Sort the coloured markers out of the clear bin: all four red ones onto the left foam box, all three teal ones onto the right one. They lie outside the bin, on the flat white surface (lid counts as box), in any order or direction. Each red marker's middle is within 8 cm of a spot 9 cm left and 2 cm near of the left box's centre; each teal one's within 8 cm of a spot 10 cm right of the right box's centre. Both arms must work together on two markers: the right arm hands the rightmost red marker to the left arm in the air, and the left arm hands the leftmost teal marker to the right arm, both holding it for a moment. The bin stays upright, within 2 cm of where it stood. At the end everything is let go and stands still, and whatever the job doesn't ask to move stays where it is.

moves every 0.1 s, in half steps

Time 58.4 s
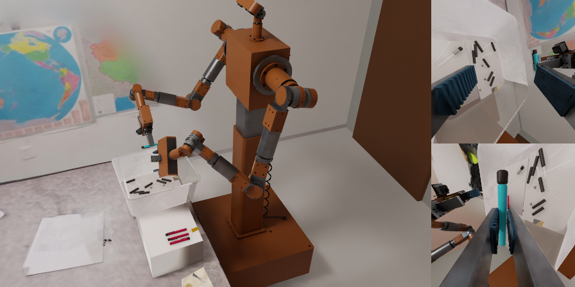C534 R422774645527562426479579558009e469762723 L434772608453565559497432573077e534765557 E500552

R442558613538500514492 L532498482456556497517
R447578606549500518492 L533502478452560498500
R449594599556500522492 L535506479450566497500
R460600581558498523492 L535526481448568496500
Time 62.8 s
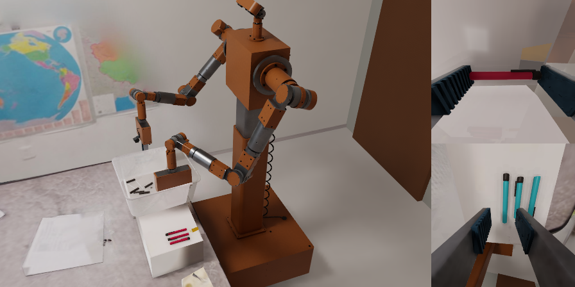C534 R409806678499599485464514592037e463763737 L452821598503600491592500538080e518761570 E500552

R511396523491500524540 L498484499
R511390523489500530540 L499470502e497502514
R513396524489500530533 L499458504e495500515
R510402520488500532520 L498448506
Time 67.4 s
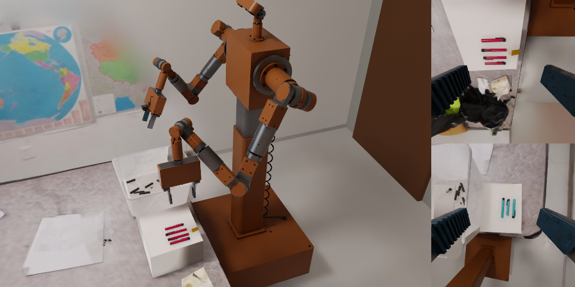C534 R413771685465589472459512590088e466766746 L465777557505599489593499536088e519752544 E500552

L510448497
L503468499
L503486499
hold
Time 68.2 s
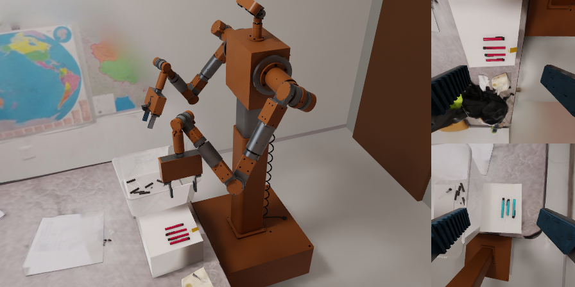C534 R413771685465589472459512590088e466766746 L466771557504599489593500536088e516750545 E500552

hold
hold
hold
hold
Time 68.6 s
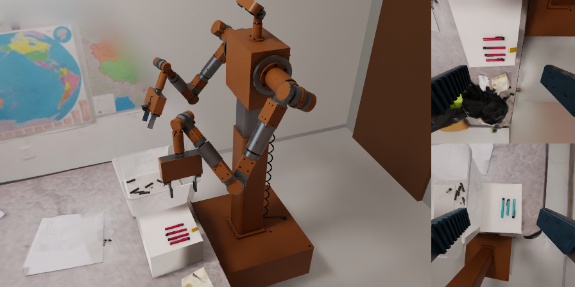C534 R413771685465589472459512590088e466766746 L466771557504599489593500536088e516750545 E500552

hold
hold
hold
hold
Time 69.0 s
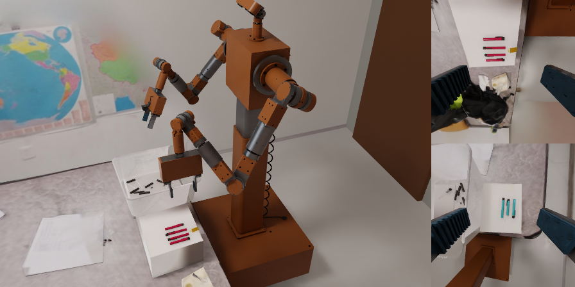C534 R413771685465589472459512590088e466766746 L466771557504599489593500536088e516750545 E500552

done
